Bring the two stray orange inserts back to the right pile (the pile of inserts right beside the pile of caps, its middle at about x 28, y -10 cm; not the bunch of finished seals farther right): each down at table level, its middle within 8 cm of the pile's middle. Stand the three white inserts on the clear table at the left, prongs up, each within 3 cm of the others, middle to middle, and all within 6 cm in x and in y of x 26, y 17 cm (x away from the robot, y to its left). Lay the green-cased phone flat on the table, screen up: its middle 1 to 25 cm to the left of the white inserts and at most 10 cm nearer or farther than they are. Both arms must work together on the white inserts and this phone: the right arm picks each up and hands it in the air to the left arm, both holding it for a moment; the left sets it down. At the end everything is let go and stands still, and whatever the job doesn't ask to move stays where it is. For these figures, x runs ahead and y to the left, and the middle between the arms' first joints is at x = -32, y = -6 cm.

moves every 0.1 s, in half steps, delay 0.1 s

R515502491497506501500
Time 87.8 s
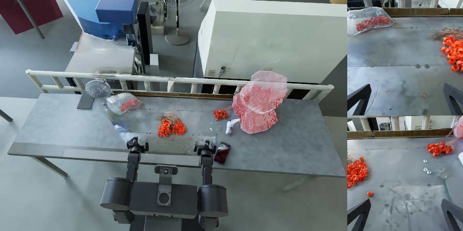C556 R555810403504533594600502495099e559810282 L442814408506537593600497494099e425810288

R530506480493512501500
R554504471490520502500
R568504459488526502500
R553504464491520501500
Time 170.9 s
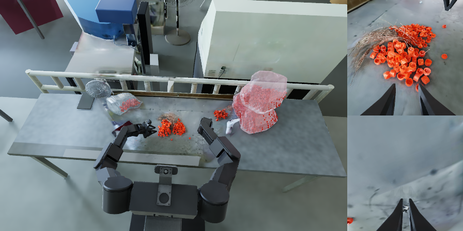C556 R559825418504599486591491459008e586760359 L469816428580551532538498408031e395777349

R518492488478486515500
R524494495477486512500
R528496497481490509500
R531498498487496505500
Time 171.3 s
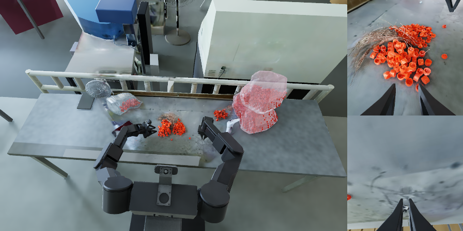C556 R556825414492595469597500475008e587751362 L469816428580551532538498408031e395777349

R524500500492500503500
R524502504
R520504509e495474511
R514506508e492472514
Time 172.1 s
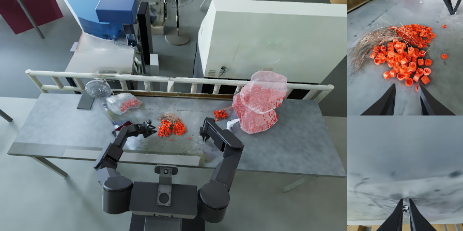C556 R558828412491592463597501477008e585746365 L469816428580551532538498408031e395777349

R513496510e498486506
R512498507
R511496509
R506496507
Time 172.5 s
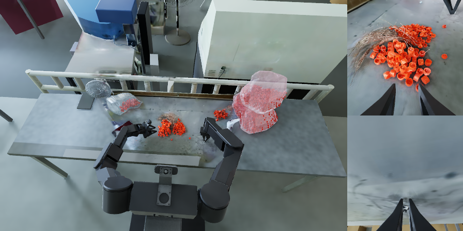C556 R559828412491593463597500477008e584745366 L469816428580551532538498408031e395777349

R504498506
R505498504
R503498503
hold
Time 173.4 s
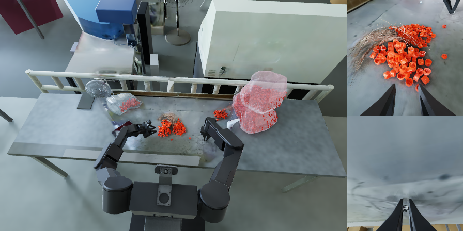C556 R560828413491593464597500475008e584744366 L469816428580551532538498408031e395777349

R498500499500498500525
R498500499500500500517
hold
hold
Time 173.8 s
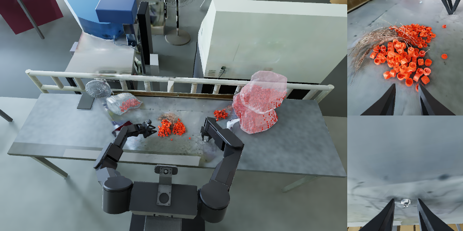C556 R560828413491593464597500476032e585744366 L469816428580551532538498408031e395777349

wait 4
R498486499504498502500
R499472497506496501500
R497474497518490503500
R512486498529486504500e555474474
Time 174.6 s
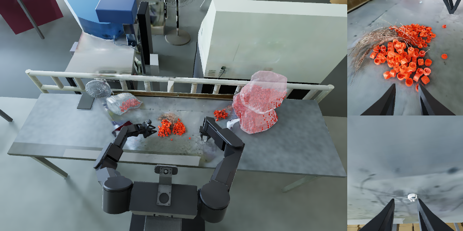C556 R558825413491594467598501479032e586743365 L469816428580551532538498408031e395777349

R513494490531484505500e561480465
R511494490532482501500
R500496489533480503500
R499496487533482505500
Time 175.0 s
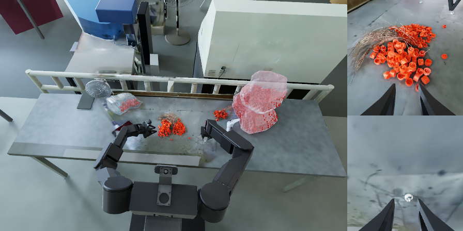C556 R560824415492599491599507489032e596740360 L469816428580551532538498408031e395777349

R502504481530482506500
R503504482530482506500
R504502485531484505500
R504500485531484505500
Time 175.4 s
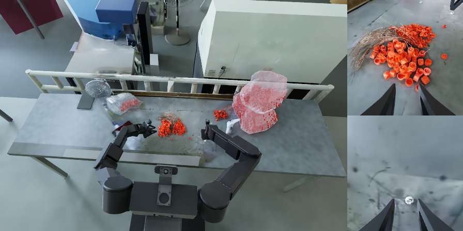C556 R559823415489598514599510504032e604741353 L469816428580551532538498408031e395777349

R503500484531484505500
R506502485531484505500
R506502485531484505500
R509502484531486505500
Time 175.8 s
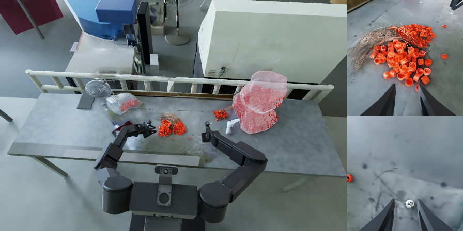C556 R559823415483592536598510519032e610743346 L469816428580551532538498408031e395777349

R507502483531486505500e529520452
R509502484531486505500e527520453
R508502486531486505500
R512500488530486502500
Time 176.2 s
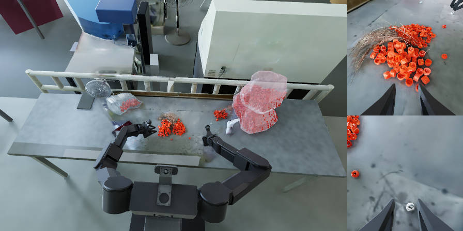C556 R558823415475580555594507533032e614746339 L469816428580551532538498408031e395777349

R512502488527488503500
R513506486523488501500
R513510484515492500500
R518510488512496498500
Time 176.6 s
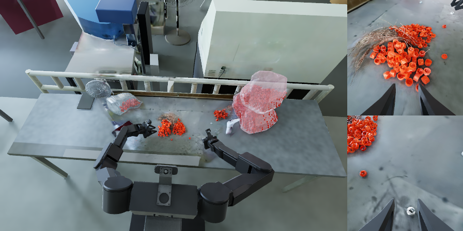C556 R557821414467566567590502543032e616747335 L469816428580551532538498408031e395777349

R519510491
R522512490
R523510492
R523510492
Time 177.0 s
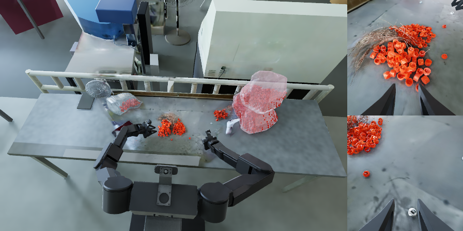C556 R556821414464562570589500545032e617748334 L469816428580551532538498408031e395777349

R521510492
R521510492
R518508495
R510506498
R504504500
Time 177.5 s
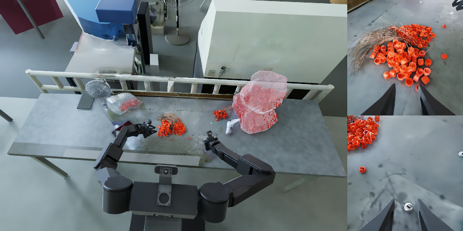C556 R559822413466563570590499544032e617747333 L469816428580551532538498408031e395777349

hold
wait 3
R500504500
R501508498
R501514498497500501500
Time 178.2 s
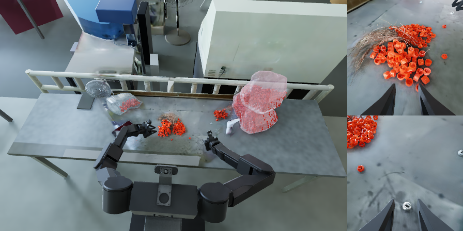C556 R559823413466563570590499544032e617748333 L469816428580551532538498408031e395777349

R501516498
R500514500
R494516498
R491518496
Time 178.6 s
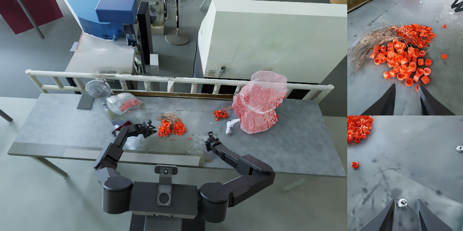C556 R561825413467564570590499544032e617748332 L469816428580551532538498408031e395777349

R491516496
R491514496
R487508499
R485506500
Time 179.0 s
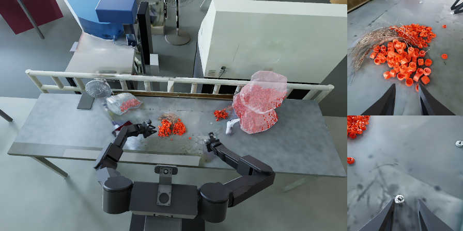C556 R563827412468564570590499543032e617749332 L469816428580551532538498408031e395777349

R485504500
R483504499
R483502499
R483502499
R483502499
R487502501
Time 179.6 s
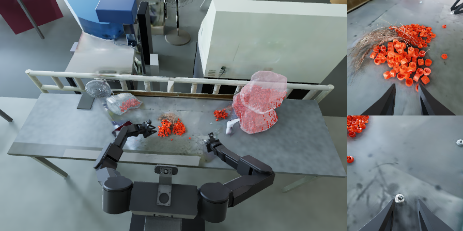C556 R563827412467564569590499543032e617749332 L469816428580551532538498408031e395777349

R489502500
R494500499
hold
hold
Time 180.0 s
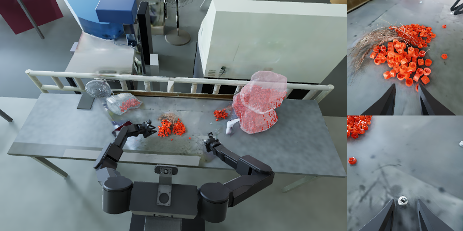C556 R561827413467564569590499544032e617749333 L469816428580551532538498408031e395777349

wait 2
R496498500
R496496500
R491494501
R490492502
R488494502
R488498502
R488498502
R488500502
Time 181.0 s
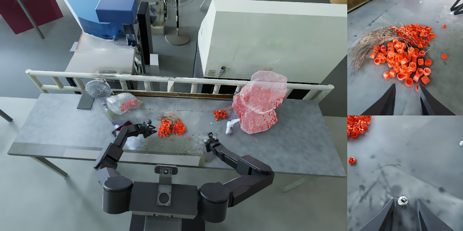C556 R561827413467564569590499544032e617749333 L469816428580551532538498408031e395777349

R493500501
hold
hold
hold
R498500499500500500468
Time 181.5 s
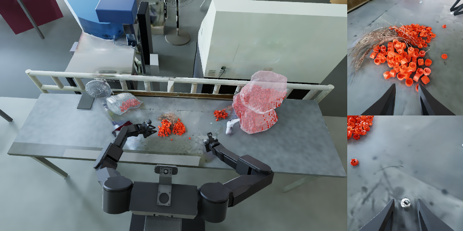C556 R560827413466564569590500544032e616750333 L469816428580551532538498408031e395777349

R498500499500500500468
R496500498497498501482
R498500499498498499494
R498500499500500500494
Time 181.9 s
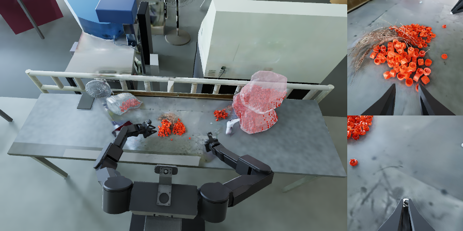C556 R560827413467564569590500544007e616750333 L469816428580551532538498408031e395777349

R500500500500500500494
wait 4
R500496500 L505500498500502500500
R500494500 L512500497500506500500
R500486500 L522502490500510500500
R500478500 L529506488500512500500
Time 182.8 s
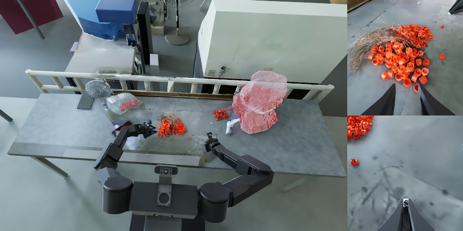C556 R560827413467564569590500544007e616749333 L470816427581550530536498407031e396776350

R498456499 L538504488501516498500
R501436503 L548506486501518498500
R484424506507492503494 L553506484500520500500
R478430506507486505494 L551506483500520500500
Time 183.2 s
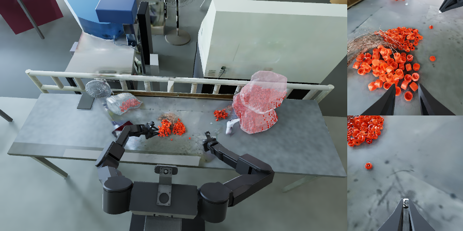C556 R555822411464566566588501547007e617748334 L476817424584549521525499403031e398776352

R478450506508474506494 L548506484501520498500
R482464507512466507494 L549506482499520497500
R496482514509470504494 L549508482498518499500
R504498517508472501494 L551506483500520500500
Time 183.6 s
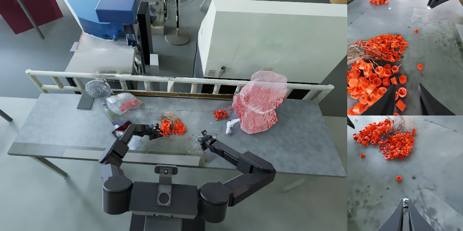C556 R545814409444560558574505567007e617745335 L484817420587548509511499401031e403774357

R488496517509470504494e487506516 L548504484500520500500
R471498518508468506494e478512525 L547504487500520500500
R465490522509470508494 L542504488500520500500
R472494520508470506494 L540504489500518500500
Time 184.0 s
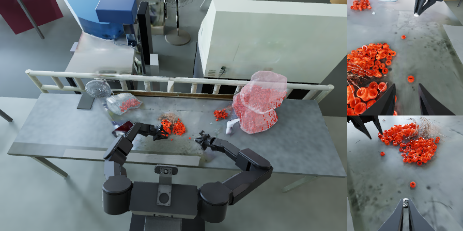C556 R538815408428554543554505584007e614745339 L492818416588547497497500400031e409772362

R478490525511470505494 L542504490500516500500
R481496524509470504494 L544506489500514500500
R483500519507468503494 L552506485500508500500
R487500520507468503494 L557504483
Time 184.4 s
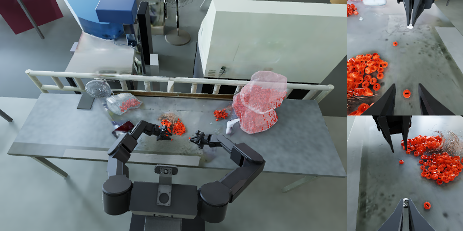C556 R529815407415548523528503596007e607747347 L499818414587547489487501401031e415770366

R482496527506484502494 L552500485
R478496530504498500494 L543498486
R476494516 L534498486
R480496515503500499494e489510504 L528498490
